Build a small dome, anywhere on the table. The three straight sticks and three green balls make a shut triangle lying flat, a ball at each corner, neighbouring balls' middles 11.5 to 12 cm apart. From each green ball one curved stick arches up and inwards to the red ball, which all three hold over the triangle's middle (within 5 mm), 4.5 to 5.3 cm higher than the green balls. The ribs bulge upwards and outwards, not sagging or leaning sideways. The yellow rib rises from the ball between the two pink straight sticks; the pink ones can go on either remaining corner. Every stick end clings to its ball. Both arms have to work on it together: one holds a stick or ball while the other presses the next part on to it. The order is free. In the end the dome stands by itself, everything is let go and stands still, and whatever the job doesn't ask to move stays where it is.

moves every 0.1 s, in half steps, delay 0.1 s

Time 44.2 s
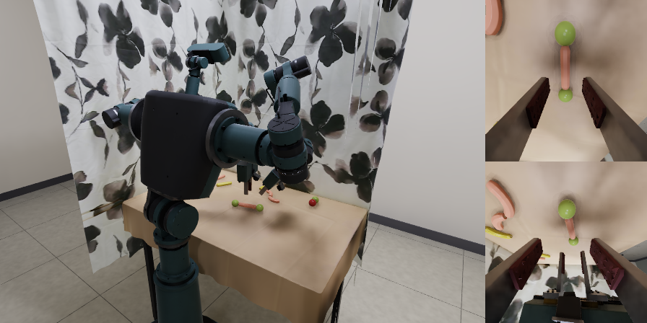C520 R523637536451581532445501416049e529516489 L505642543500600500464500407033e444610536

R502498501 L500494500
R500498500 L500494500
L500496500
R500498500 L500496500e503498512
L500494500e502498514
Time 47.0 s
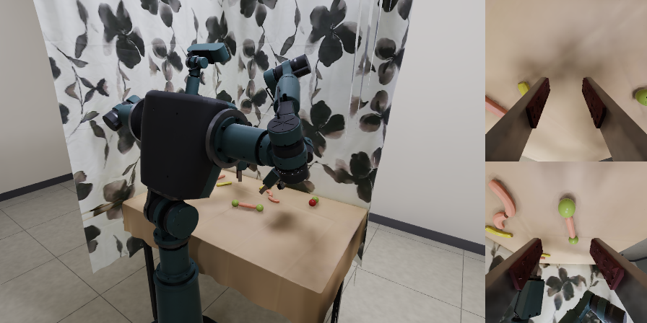C520 R523636536451581532445501416049e528515489 L491649599499600499532500405033e443608554

L428512612501454498500e492492536
L426512602502458501500e495490535
L429510586500462500500e495490531
L436508570501466498500e494492526
L448506551501474498500e496494518
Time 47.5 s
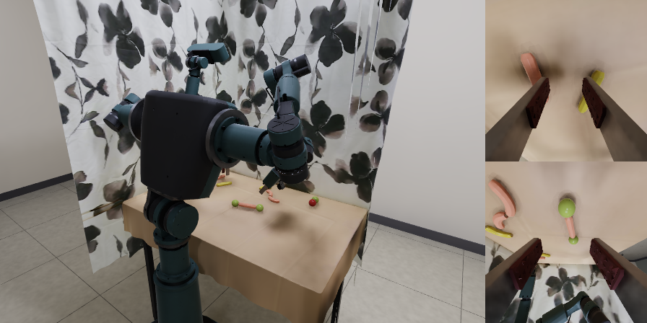C520 R523636536451581532445501416049e528515489 L472652624500600500565500424033e441606563

L461506537500482500500e498492514
L476502522500490500500e499494511
L491500509e500498504
hold
hold
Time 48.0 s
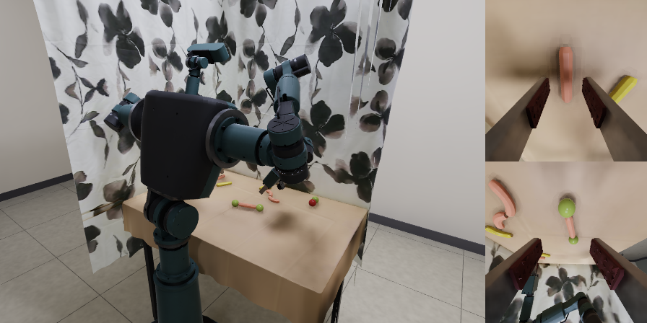C520 R523636536451581532445501416049e528515489 L467653629501600500572499430033e441605565

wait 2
L497512496500498500500
L496524494500496500500
L498518495
L499520497
L498526499
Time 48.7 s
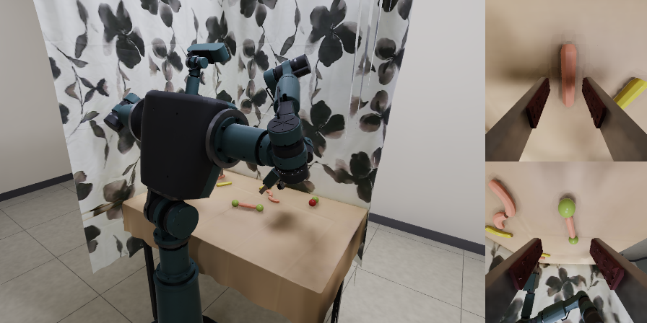C520 R523636536451581532445501416049e528515489 L466657630501600501573500431033e440607564

L498522499
L500518500
L500516500
L500510500
L500506500
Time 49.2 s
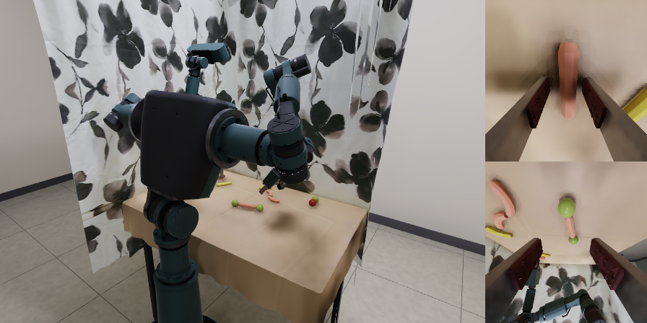C520 R523636536451581532445501416049e528515489 L466661629501600500573500431033e439608563

L500504500500500500473
L500502500500500500473
L500500500500500500487
L500500500500500500491
L500500500500500500491
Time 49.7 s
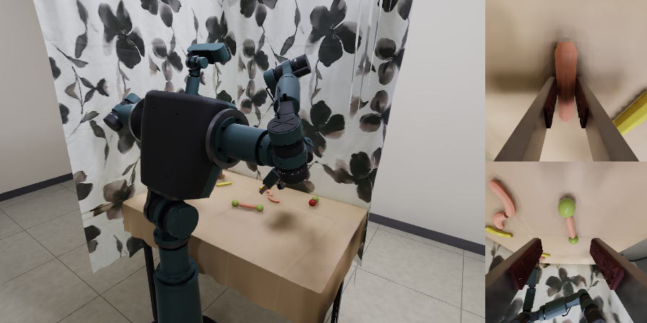C520 R523636536451581532445501416049e528515489 L466662629501600500573500431016e439608563

L500500500500500500491
L500490500
L500478500
L501444489
L501414478
L505404469
L507400461
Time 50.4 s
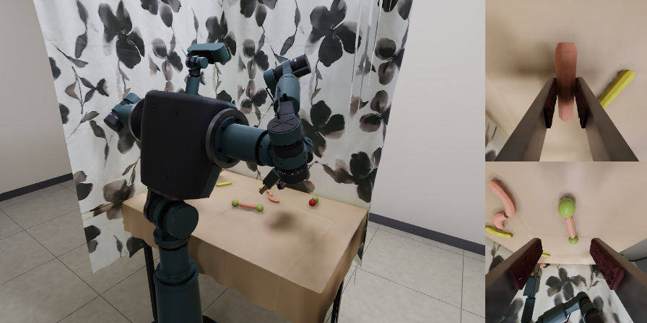C520 R523636536451581532445501416049e528515489 L466646626500600500573500432016e442605563

L505444476
L501486494
hold
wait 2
R510504502503494495500e499502502
R534518507506480483500e502510505
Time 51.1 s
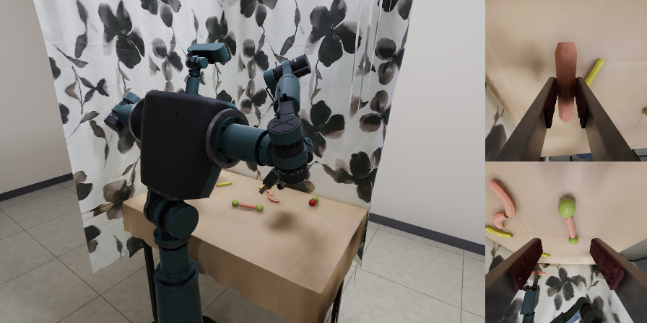C520 R523636535451581532446501416049e529516490 L467638622501600500573499431016e446601561

R567536512509462467500e508522511
R597546519511446452500e511532514
R621550526513432444500e510540516
R635546532511420439500e512546517
R642536542508418435500e512546517
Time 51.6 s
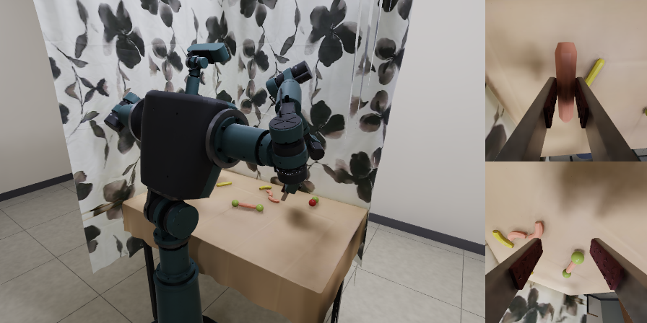C520 R551647541478595521505523403049e531524493 L467638622501600500573499431016e446601561

R635524546506418436500e509546513
R620512550501422441500e507542512
R599504548497432450500e508538511
R571498542497448463500e506530507
R539500525498468477500e503518504
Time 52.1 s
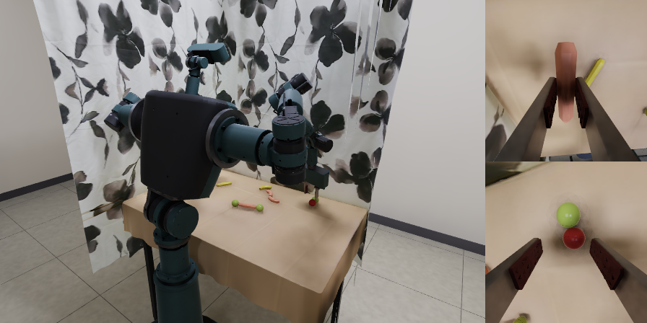C520 R581650554514597519572503431049e533533496 L467638622501600500573499431016e446601561

R514500509500488491500e502506501
hold
hold
hold
hold
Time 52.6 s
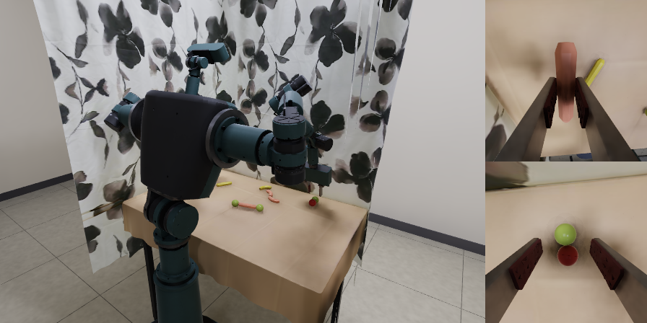C520 R583650555517596520576500435049e534536496 L467638622501600500573499431016e446601561

R503512504
R504522506
R504528506
R506526507
R506526507
R505526504
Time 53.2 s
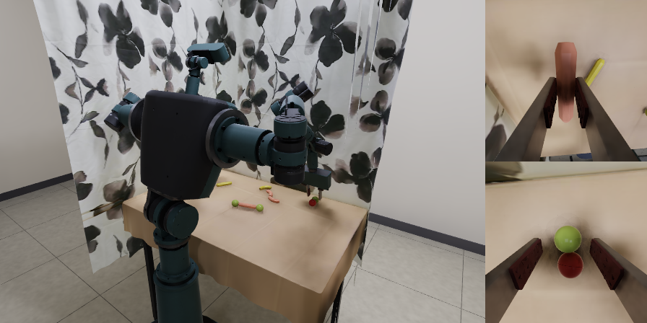C520 R584657557517596520577500436049e536541497 L467638622501600500573499431016e446601561

R504522502
R503516504
R503516504
R502512501
R502506501
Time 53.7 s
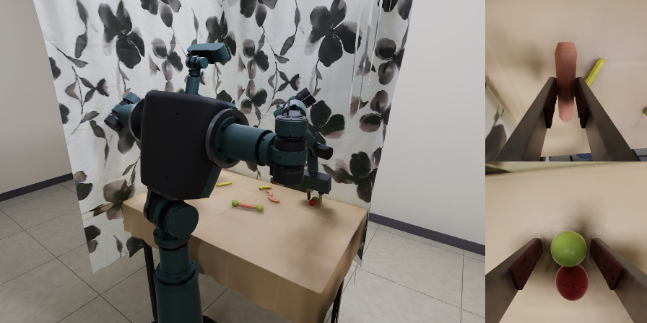C520 R584661558517597520577500436049e538545497 L467638622501600500573499431016e446601561

R500502500500500500486
R500502500500500500486
hold
hold
hold
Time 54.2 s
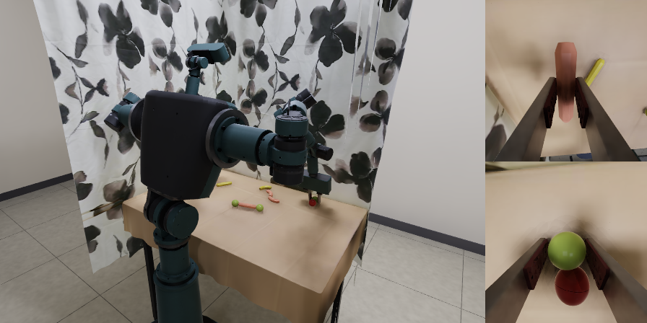C520 R584662558517596520577500436035e538546497 L467638622501600500573499431016e446601561

hold
R500500500500502500485
R500500500500502500485
R500500500500500500488
R500500500500500500488
R498500499500500500488
R501488503
R505478504
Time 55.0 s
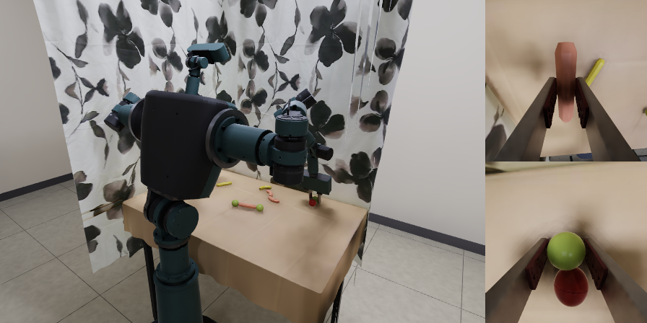C520 R585661558517596520576500435033e537543497 L467638622501600500573499431017e446601561

R495444502
R486414498
R476402491
R465400486
R479440492
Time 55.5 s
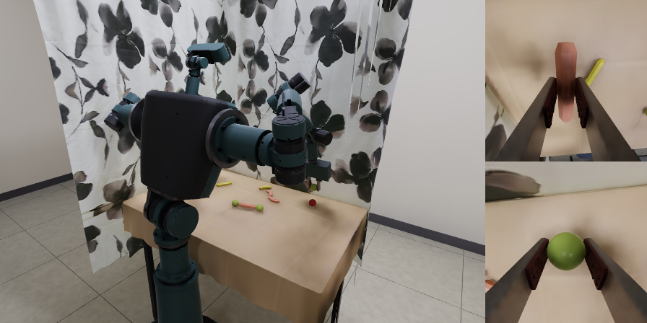C520 R580640556517596520576500435033e531532495 L467638622501600500573499431017e446601561

R496482500
hold
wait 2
L505500498e500500500
L519500493500504500490e499502497
L537498482503510499490e498506495
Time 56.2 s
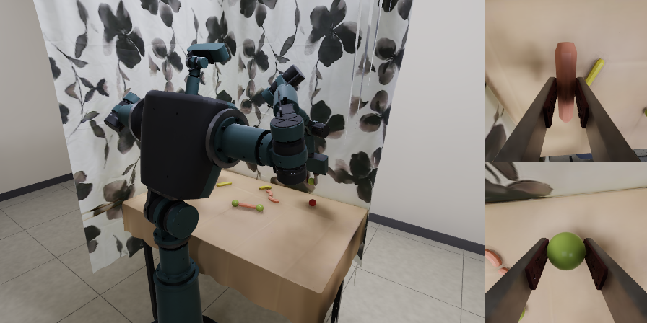C520 R579637557517596521576500435033e527528494 L469638622501600501572500431017e445602561

L554498470505516498490e498510490
L565500455504520497490e497512488
L574502442503522499490e498512486
L579504426503526499490e497514483
L578506409501530498490e497514479
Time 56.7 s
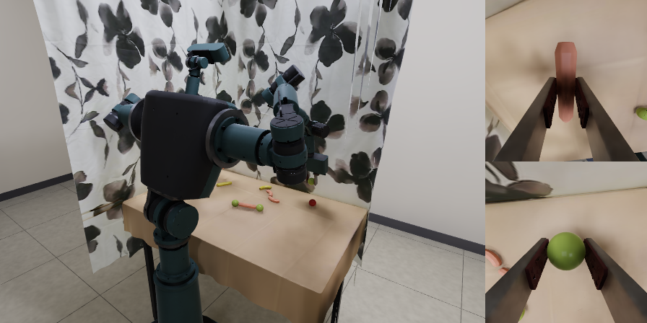C520 R579637557517596521576500435033e527528494 L486638609503600505558502419017e445605558

L573510395500530500490e498514477
L566512383497530501490e498514475
L556514376499530502490e498512475
L543516375498530504490e497512474
L531516378496528503490e498510475
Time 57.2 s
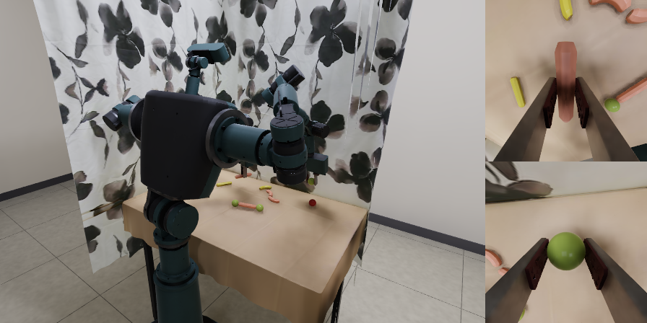C520 R579637557517596521576500435033e527528494 L503641578503600503533502406016e444608552

L520514386496524503490e498510475
L511514397497522505490e499508478
L505512414498518504490e498506481
L500508438499512502490e498506486
L498506462499508502490e500502491
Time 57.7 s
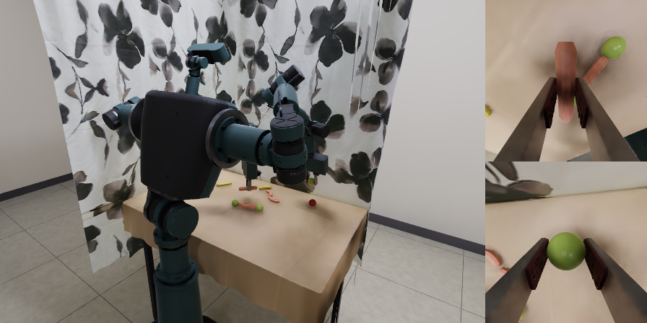C520 R579637557517596521576500435033e527528494 L506644553500600501515501401016e444610547

L500502487e499500497
hold
hold
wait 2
R496504500498502504490e504502502
R477510502498508510490e505508503
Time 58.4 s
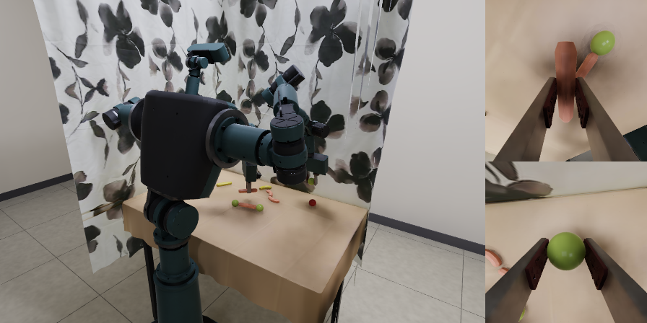C520 R578638556517597520576500435033e528529494 L506645551499600500514500401017e444610546

R455518506498514519490e507512503
R436524505496520527490e513516506
R420528505494528532490e514522507
R406528502489532537490e516526508
R401522500486532540490e519530507
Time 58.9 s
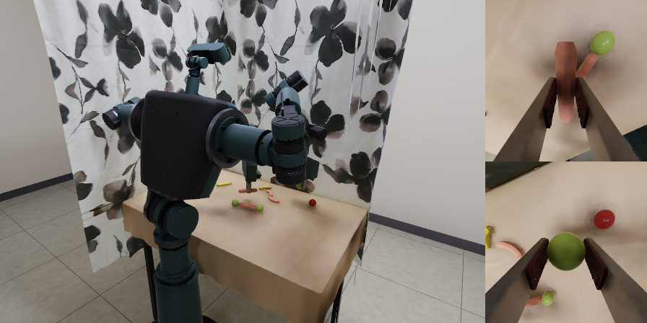C520 R560644557495599513557514419033e531533495 L506645551499600500514500401017e444610546

R399516495481534540490e519532507
R399510490478534538490e517532506
R402502487477530535490e517532506
R416496485477526531490e515530505
R428494484476524528490e514530504
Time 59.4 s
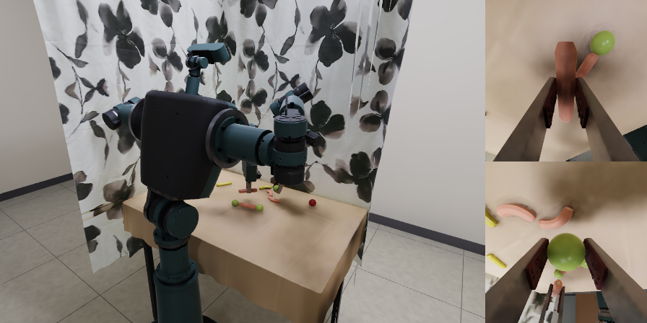C520 R534646555463593500525510404033e535541497 L506645551499600500514500401017e444610546

R442492486479518521490e512526503
R459492489484512515490e508518502
R477494493489508508490e506512501
R493500497496504503490e502504501
hold
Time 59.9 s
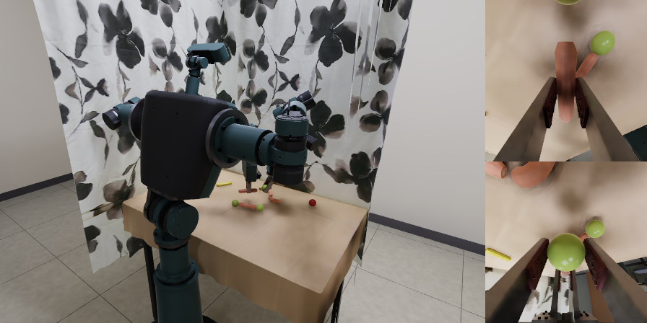C520 R524644553451587494513500401033e537545497 L506645551499600500514500401017e444610546

hold
hold
hold
R493502501e500504500
R484510501e493508501
R482512500e492510503
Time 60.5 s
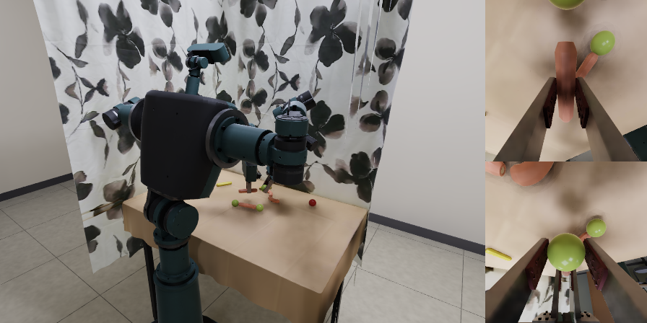C520 R523645553451587494513501401033e537545498 L506645551499600500514500401017e444610546

R489506499e497506501
hold
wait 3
R497500501
R496502500
R495502497
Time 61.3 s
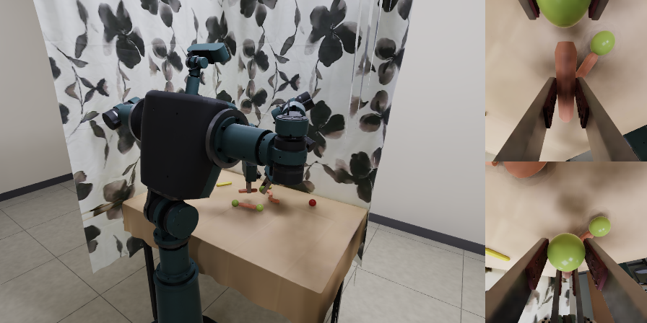C520 R522646553451587494513501401033e536546498 L506645551499600500514500401017e444610546

R495502497
R496502500
R496500500
R496500498
R496500500
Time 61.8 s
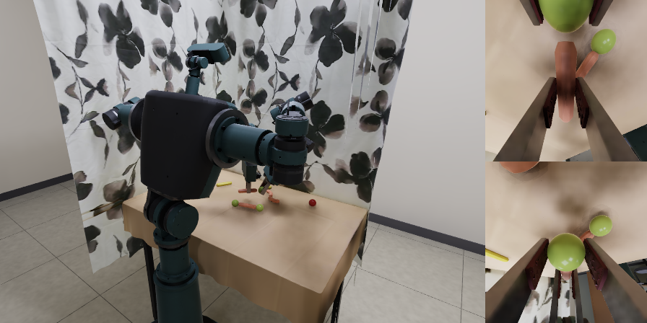C520 R521647553451587494513500401033e535545498 L506645551499600500514501401017e444610546

R494500499
R494500499
R496500500
R496500500
R494498499
R494498499
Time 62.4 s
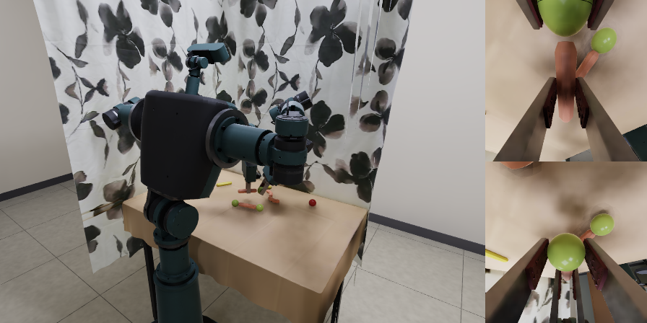C520 R519647553452587494513500401033e534545498 L506645551498600500514500401017e444610546

R494500499
R496500500
R496500498
R494500499
R494500499
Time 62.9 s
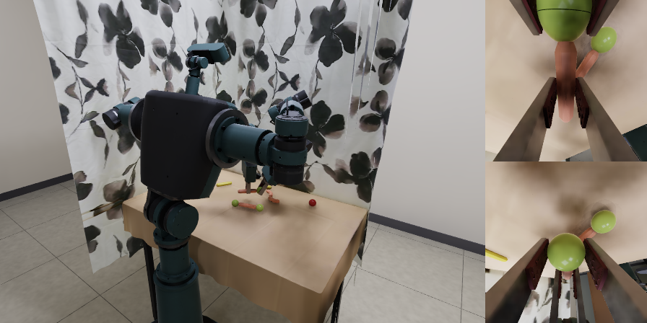C520 R519647552452587494512500401033e534545498 L505645550498600500514500401017e444610546

R500500500
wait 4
R502500501
R504500500
R504500500
R505500503
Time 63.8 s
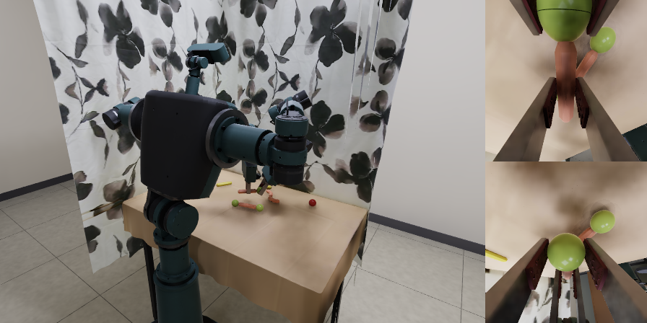C520 R519647552451587494512500401033e534545498 L506645550498600500514500401017e444610546

hold
hold
hold
hold
R500500500500500500517
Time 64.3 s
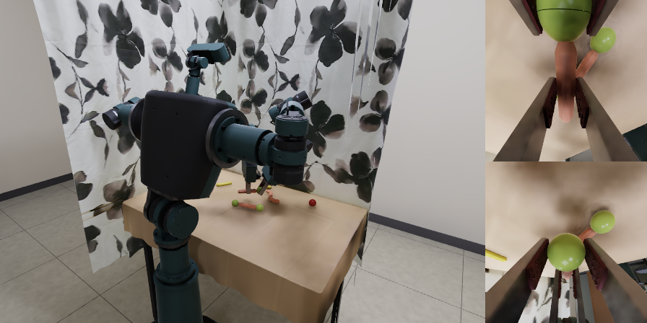C520 R519647552451587494513500401033e534545498 L506645550498600500514500401017e444610546

R501500498500500500517
R501500498500500500510
hold
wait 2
R505490503
R512480503
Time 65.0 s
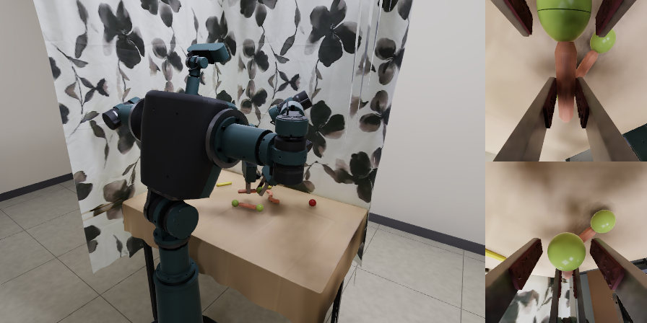C520 R519646552451587494513500401049e534543497 L506645550498600500514500401017e444610546

R527448504
R538422504
R531408505
R519400502
R508440502
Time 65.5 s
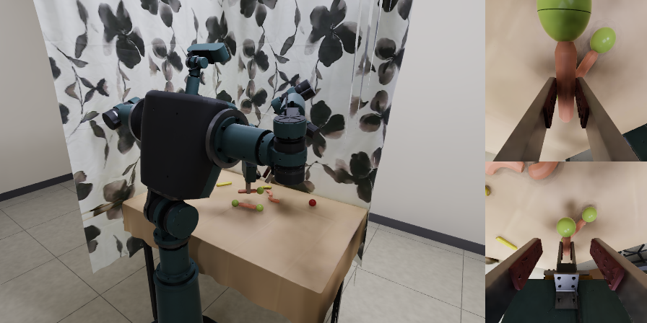C520 R526626553451587494513501401049e536536496 L506645550498600500514500401017e444610546

R502486501
hold
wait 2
R500500500500502500500e500498500
R504498497502508505500e502490496
R505496494505514513500e504482495
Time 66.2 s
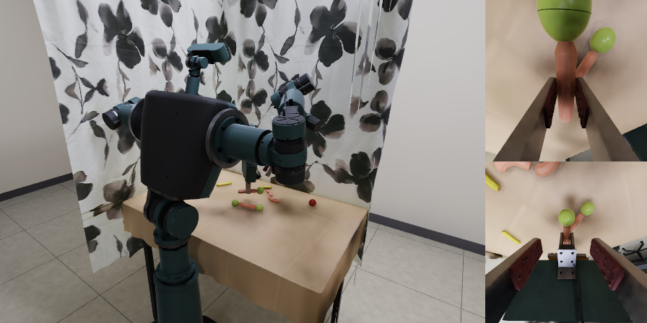C520 R526624553449586495511501401049e535531495 L506645550498600500514500401017e444610546

R508494493507520519500e508476493
R511490492510526520500e509470491
R514488489511530518500e508464488
R516486485511532518500e509464486
R517490482510532516500e509468486
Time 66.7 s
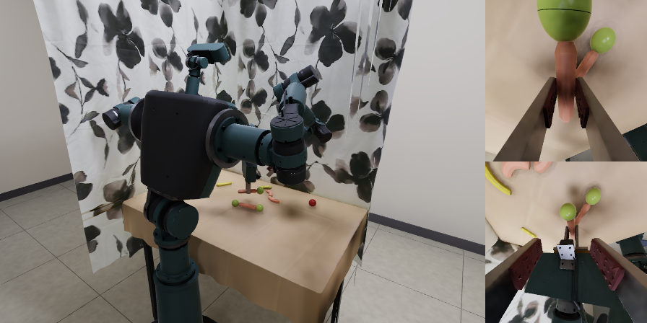C520 R529621550436575517485510402049e537524492 L506645550498600500514500401017e444610546

R518490484509532513500e507470486
R516492485507528510500e506474487
R510494487506520507500e502480490
R506496492503512504500e501488494
R504498497e499494497
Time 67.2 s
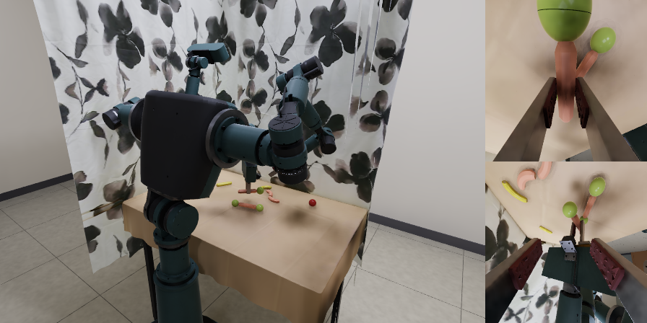C520 R532620546436568536463513408049e538518489 L506645550498600500514500401017e444610546

hold
hold
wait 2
R496508503502504501500e497502501
R486526511504514502500e493508506
R478552514501528503500e489512508
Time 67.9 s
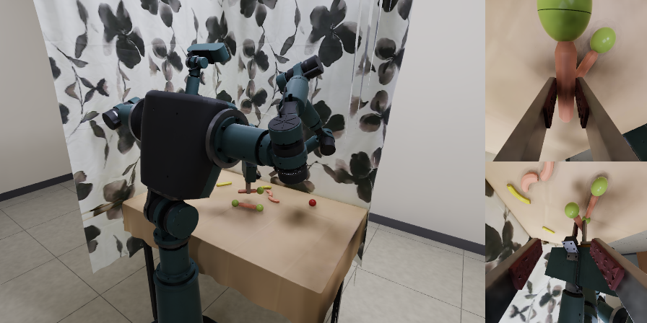C520 R532621547438567541458515411049e538518490 L506645550498600500514500401017e444610546

R474576503495540502500e486518511
R474592481487546500500e481520513
R474602452477546498500e481522513
R477598432473538496500e482520511
R482576430475530497500e487516509
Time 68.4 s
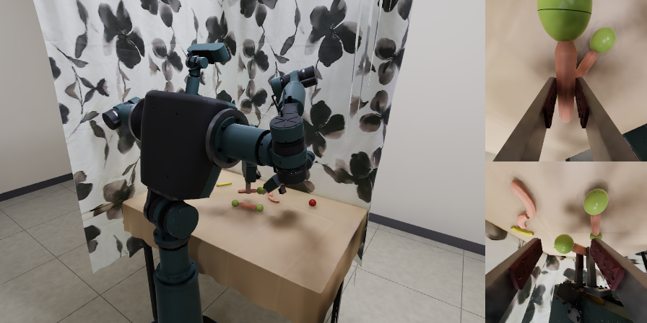C520 R525645540457574552427505432049e534522492 L506645550498600500514500401017e444610546

R486544449483518499500e491508505
R494516480494506499500e497502501
R499504497
hold
hold
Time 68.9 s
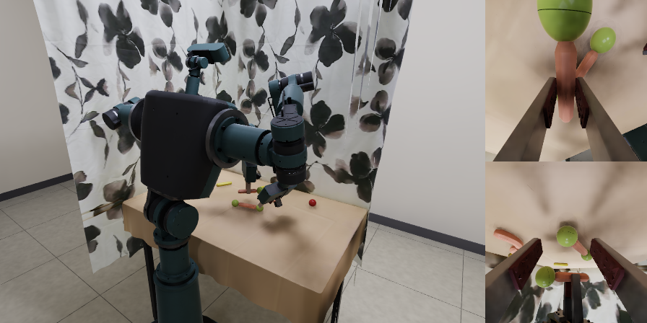C520 R523651533462579548421500438049e532526494 L506645550498600500514500401017e444610546

hold
R492520512e497518507
R473556534e494552517
R464562534e493558519
R478532514e496530509
R495508502
hold
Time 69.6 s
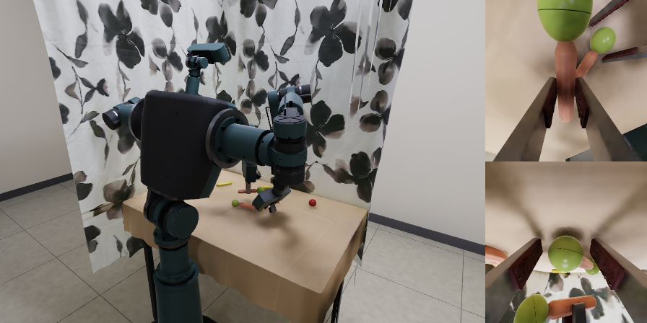C520 R519661538462579548421500438049e532533496 L506645550498600500514500401017e444610546

hold
hold
R500500500500498500471
R500500500500498500471
R500500500500500500485
R500500500500500500488
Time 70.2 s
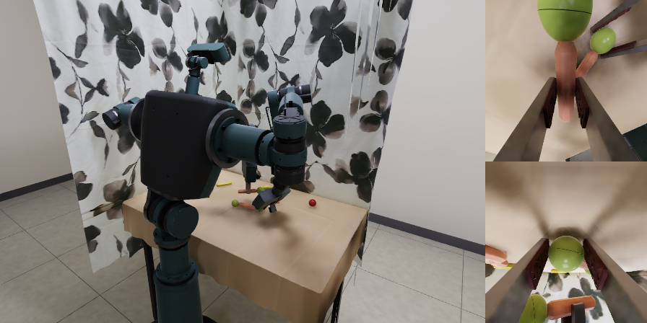C520 R518661538461579548422500437033e532533496 L506645550498600500514500401017e444610546

R500500500500500500488
R500500500500500500488
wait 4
L500500500500498500490e500500500
L502500501500492500490e500500500
L504502502500486500490e501498503
L505500504500480500490e503498504
L506500507500474500490e503496504
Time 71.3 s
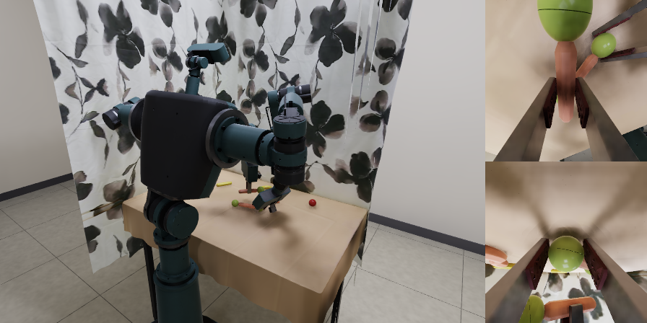C520 R519661538461579548422500437033e532533496 L506645551499600500524501403017e444610546

L508502506500468500490e505496504
L508502506502464501490e504494506
L510500507503460499490e504494506
L510502507501456498490e504494506
L509502509500454500490e506494507
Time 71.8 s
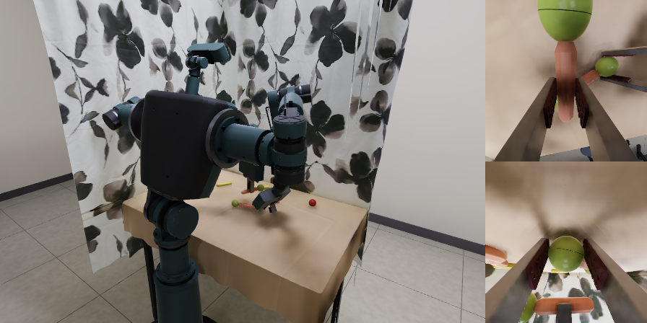C520 R519661538461579548422500437033e532533496 L509645553499600501558501419016e445608547

L511502510500452500490e506492507
L511500510503452499490e505492509
L511500510503452499490e505492509
L511502510501452498490e506492507
L511502510500452500490e506492507
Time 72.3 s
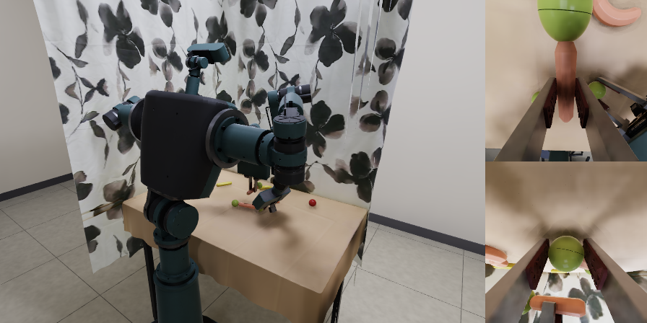C520 R519661538461579548422500437033e532533496 L512646555499600502589501454016e447606549

L509502509500452500490e506490507
L509500509501454498490e504494506
L509500509501458498490e504492506
L508500506500464500490e504492506
L508500506500468500490e505492504
